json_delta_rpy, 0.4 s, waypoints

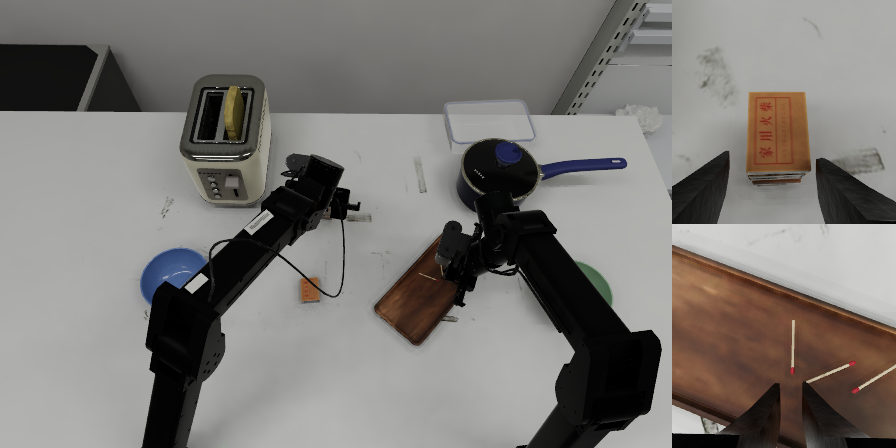R 365 -201 49, 13 34 -93, 93 -38 -1, 12. L 518 52 96, 66 -13 -74, -19 -98 0, 50. Camera -14 23 902, 50 0 -87, 0 -100 1

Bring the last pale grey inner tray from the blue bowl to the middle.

{"right": {"position": {"x": -0.1, "y": -0.2, "z": 0.0}, "grip": 0.13}, "left": {"position": {"x": -86.7, "y": 135.1, "z": 2.0}, "rotation": {"roll": -4.6, "pitch": 16.6, "yaw": -15.3}, "grip": 0.52}}
